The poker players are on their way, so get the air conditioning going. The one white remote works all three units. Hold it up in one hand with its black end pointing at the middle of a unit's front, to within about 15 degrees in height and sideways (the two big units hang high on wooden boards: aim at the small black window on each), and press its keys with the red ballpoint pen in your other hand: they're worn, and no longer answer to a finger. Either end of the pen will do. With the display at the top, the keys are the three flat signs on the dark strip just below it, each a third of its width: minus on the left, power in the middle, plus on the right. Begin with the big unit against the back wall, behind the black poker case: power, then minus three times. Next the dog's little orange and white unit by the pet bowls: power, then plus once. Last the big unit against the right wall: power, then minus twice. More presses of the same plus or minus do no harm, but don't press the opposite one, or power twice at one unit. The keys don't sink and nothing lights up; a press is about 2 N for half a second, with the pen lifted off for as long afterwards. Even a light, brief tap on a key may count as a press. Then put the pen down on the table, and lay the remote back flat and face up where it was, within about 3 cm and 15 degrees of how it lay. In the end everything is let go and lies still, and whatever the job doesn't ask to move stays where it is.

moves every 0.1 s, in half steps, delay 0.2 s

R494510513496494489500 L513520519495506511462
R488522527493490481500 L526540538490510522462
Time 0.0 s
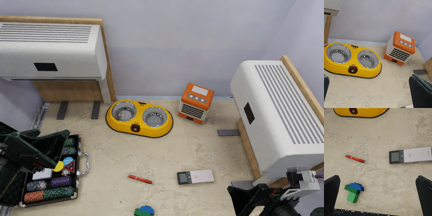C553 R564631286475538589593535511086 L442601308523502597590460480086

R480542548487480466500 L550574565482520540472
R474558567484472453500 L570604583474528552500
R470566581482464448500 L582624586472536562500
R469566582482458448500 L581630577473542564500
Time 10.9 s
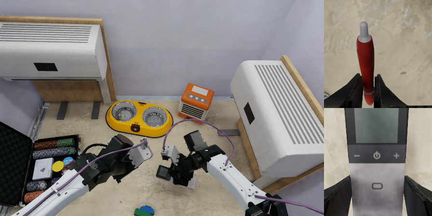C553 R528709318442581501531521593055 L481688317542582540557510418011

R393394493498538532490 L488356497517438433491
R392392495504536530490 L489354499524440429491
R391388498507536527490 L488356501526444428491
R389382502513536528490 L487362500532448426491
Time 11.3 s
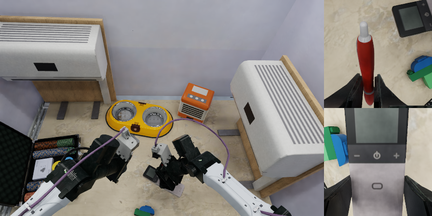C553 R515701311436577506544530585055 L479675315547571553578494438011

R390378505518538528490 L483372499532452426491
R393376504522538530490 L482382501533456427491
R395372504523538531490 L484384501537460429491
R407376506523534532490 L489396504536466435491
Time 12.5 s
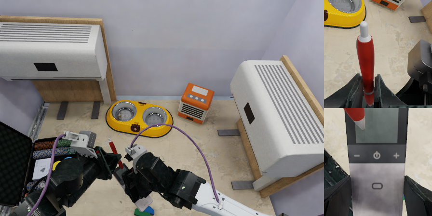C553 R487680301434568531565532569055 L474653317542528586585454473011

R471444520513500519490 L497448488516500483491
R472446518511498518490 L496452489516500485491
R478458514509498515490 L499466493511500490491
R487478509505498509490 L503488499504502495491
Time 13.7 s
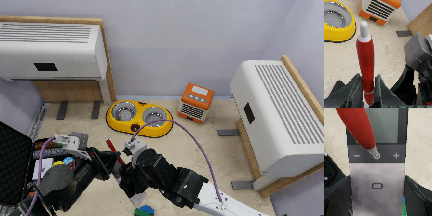C553 R483672303428560536563534570055 L473646316544517588581450470011

R502508496
R502508496
R502508496
R503506499 L496502498
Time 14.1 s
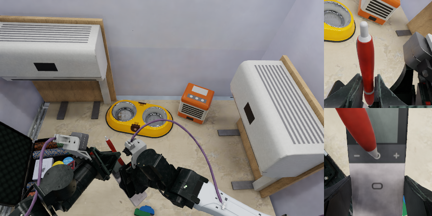C553 R483672303428560535563534570055 L474646316544517588581450469011

R503506499 L496502498
R503506499
R503506499
R503506499
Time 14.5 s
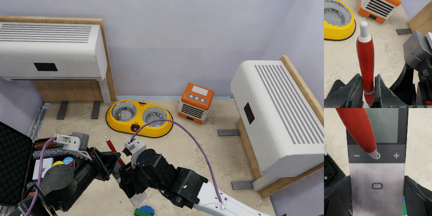C553 R483672303428560535562534570055 L474647316544518588581450469011

R503506499
R503506499
R503506499
R503506499
R503504499
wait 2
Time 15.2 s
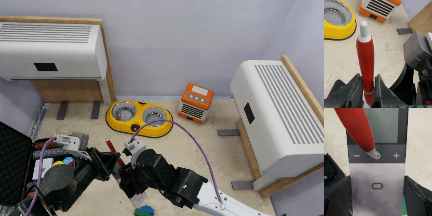C553 R483673303428560535563534570055 L473647315544518588581450469011

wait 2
R491492496498500505490 L498510499498498505491
R484486491492500512490 L495518498494498508491
R484486491492500512490 L493522497493498510491
R487486494495500511490 L495520498494500508491
R487486499498502510490 L491526496494498513491
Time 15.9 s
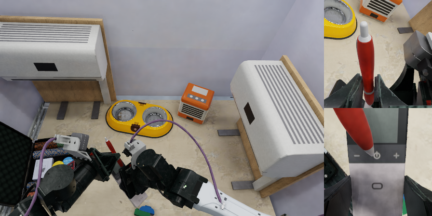C553 R483673302428561533562535570055 L473648315544520588582451470011

R489486499498502508490 L485534495492498518491
R488484503499502511490 L479544493489496524491
R487480505501504512490 L473550492488496527491
R486478507503504512490 L475542493491496524491
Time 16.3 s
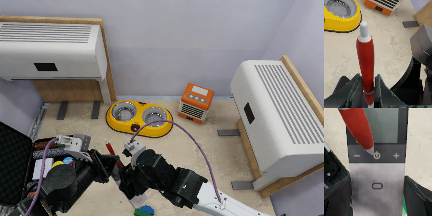C553 R483673302427561532561537570055 L472652314543526587584453472011

R488480508504502511490 L480532495493496519491
R490480508505502509490 L483524499494496517491
R491480509506502507490 L483522499495496515491
R490480507506502507490 L485522500495496515491
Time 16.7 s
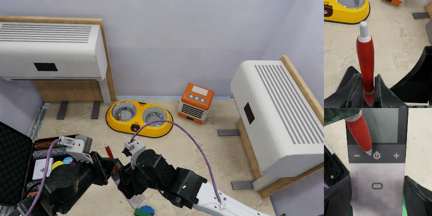C553 R482673302426559532561538570055 L471654313541530586586456474011

R492480507506502507490 L485522500495496515491
R496484505502502505490 L502488505504498500491
R499488502501502503490 L518456513515502483491
R512498512510504493490 L519458511514504484491
R527508523519506482490 L520464509511504485491
R527508523518506484490 L517470506509504489491
R523506517514504484490 L515476505509504491491
R519504511509502489490 L507490503503502497491
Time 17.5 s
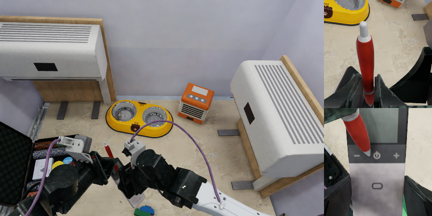C553 R482673303427559534562536570055 L471654314541529586586456474011

R517504506506502492490 L502502501500502504491
R513500506505502494490 L495516498497500512491
R508496506506502496490 L487526494493500515491
R506492507505502498490 L487526494493498515491
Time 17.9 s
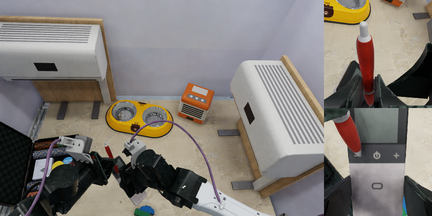C553 R483674304429560536563532571055 L471654313541530586586457474011

R502488510506502501490 L487528494493498516491
R502488510506502501490 L487526494493500515491
R500486509506502501490 L487526494493498515491
R500484509506502501490 L489524495493500515491
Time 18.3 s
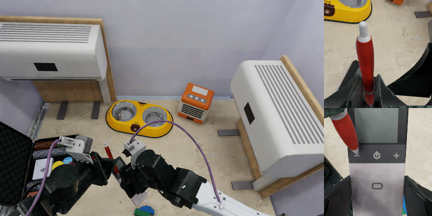C553 R484675304430561536563531571055 L470655313541530586587458474011

R500484509505502502490 L489524495493500515491
R506488507504502500490 L505490502503502497491
R510492502503502497490 L524454511514504480491
R510492502 L524454511514504480491
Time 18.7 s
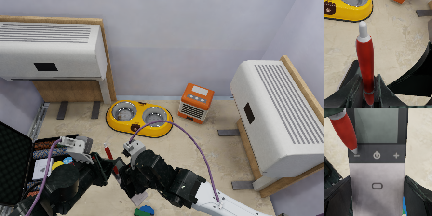C553 R484675304430562536563531571055 L470655313541531586587458474011

R509492504 L524456511513504482491
R508492502 L522460510512504483491
R506490501 L520464509511504485491
R506492501 L513478506506502492491
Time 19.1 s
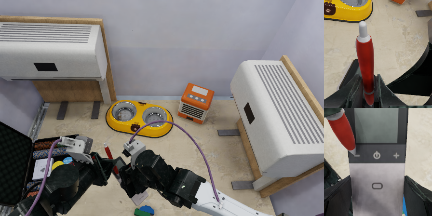C553 R484675304430562537564530571055 L470655313541531586587458474011

R507492499 L507492503503502497491
R504488500502500501490 L500504500500500504491
R501484503503500503490 L493516497496498509491
R496480505506500507490 L493516497496498509491
R492474507507502510490 L493516497496498509491
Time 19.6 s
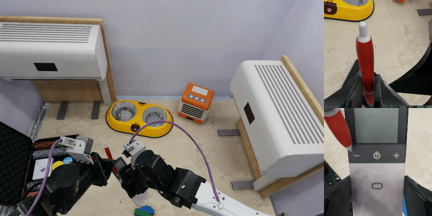C553 R485676304432563537564529571055 L470656313540532586588459474011

R490472508507502510490 L493514497497498507491
R489472506506500511490 L498506499
R489472506504500511490 L507492503
R489472504504500511490 L513486506505502494491
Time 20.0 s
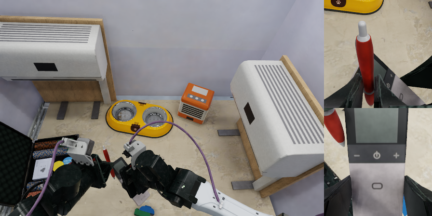C553 R485676304432563537565528571055 L468659312537538585591465477011

R493478501503500508490 L531448514513504475491
R498484499502500505490 L550416521524508458491
R498486499 L548418520523508460491
R498486499 L541428517518506464491
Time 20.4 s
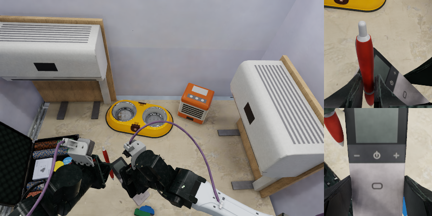C553 R485676304432563537565528571055 L467659312536537585591465477011

R499484497 L529450509512506475491
R499486497 L524462505509506480491
R499486497 L522468504507506481491
R497486497 L521470503506504483491
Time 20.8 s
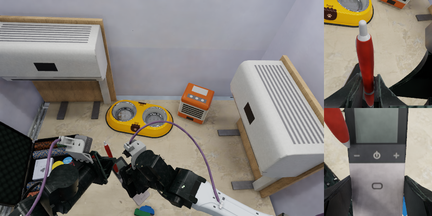C553 R485676304432563538565528571055 L470654314540528587587459474011

R496492498 L517474501505504485491
R496496500 L513482501504502491491
R496498500 L509488500502502495491
R496500500 L504494500
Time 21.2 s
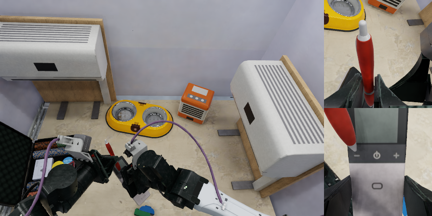C553 R485674304431562538565528571055 L472650315543524587584453471011

hold
hold
hold
hold
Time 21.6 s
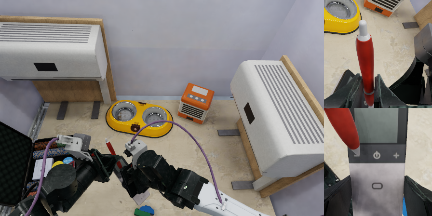C553 R485674304431561538565528571055 L473650315543523587583452471011

hold
R498500499 L496504498
R496498500499498502490 L495506498498500504491
R496498500 L488520497495498511491
L481534493490498517491
R495500498 L475548488487496525491
R494498499499498502490 L469556486484496530491
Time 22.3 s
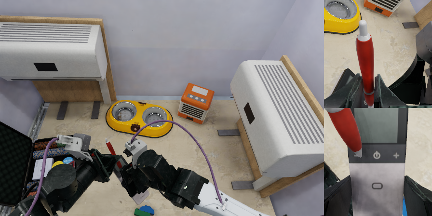C553 R485673305430560539564528571055 L473650315543523587583453471011

R491496500501500503490 L473548488488496527491
R490496502500500504490 L473536492492496523491
R491496505 L475536493493496521491
R492496507 L477536494493496521491
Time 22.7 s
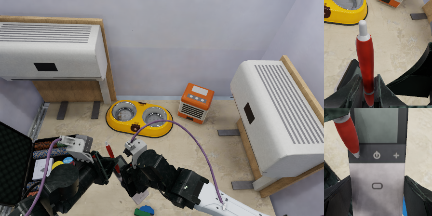C553 R485673305430560539564529571055 L472653314542529586585456473011

R491496505 L477536494493496521491
R492496503 L477536494493496521491
R496502500500500500490 L493502501500498504491
R499508497499500497490 L511468509510500487491
R501506498 L497444525520488481491
R500506500 L485420542531476477491
R518512504490510498490 L502418563522484477491
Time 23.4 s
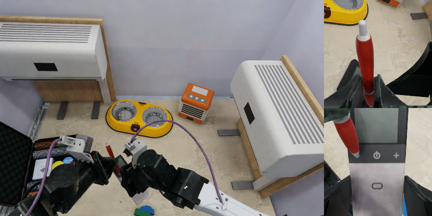C553 R484673305430560539564529571055 L472653314542528586585456472011

R533518504483518499490 L525426575509500480491
R563526507472532498490 L572456588490522482491
R589536508463546499490 L616484588477542483491
R612548501455554497490 L651522565468558483491
